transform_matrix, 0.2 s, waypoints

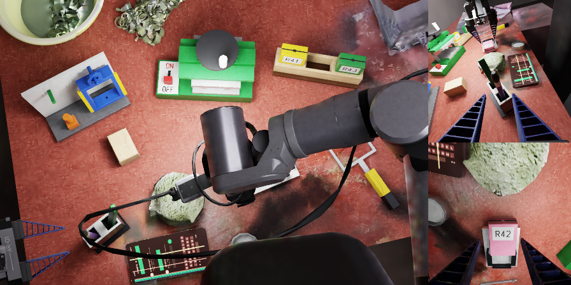R 304 -25 72, 0 0 -100, 96 27 0, 65. L 216 307 125, 13 -94 -33, -98 -7 -20, 44. Camera 133 36 1120, 23 -3 -97, -12 -99 0
right matrix: -0.269 0.963 -0.002 0.304 0.963 0.269 -0.005 -0.025 -0.004 -0.003 -1.000 0.072; gripper: 0.065
left matrix: -0.160 -0.978 0.131 0.216 -0.345 -0.068 -0.936 0.307 0.925 -0.195 -0.326 0.125; gripper: 0.044

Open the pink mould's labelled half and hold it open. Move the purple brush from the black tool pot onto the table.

right matrix: -0.262 0.965 -0.006 0.305 0.965 0.262 -0.001 -0.025 0.001 -0.006 -1.000 0.072; gripper: 0.066
left matrix: 0.079 -0.953 0.291 0.210 -0.240 -0.302 -0.923 0.313 0.968 0.003 -0.253 0.101
